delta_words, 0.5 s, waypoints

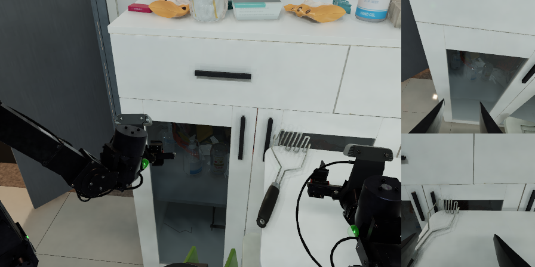R 290 466 556, 10 9 99, 99 7 -10, 88. L -131 511 698, 12 31 94, 99 -6 -11, 40. Camera 609, 0 56 83, 100 0 0

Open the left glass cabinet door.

L right 187 down 30 away 80 tipnear 13 cw 2 tipleft 5 close 1
